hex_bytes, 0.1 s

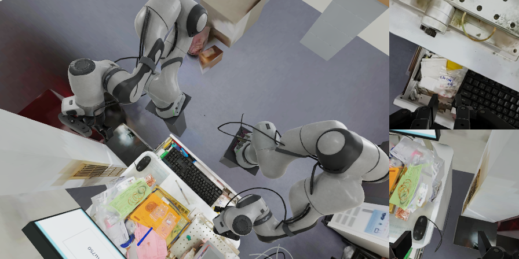R -419 773 167, -27 88 -40, -86 -4 50, 88. L 162 1068 -185, -4 100 -3, -95 -2 30, 27. Camera 1169, 0 97 24, 100 0 0

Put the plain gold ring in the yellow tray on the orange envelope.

80080080080080080001984977580F7EB80B865B14
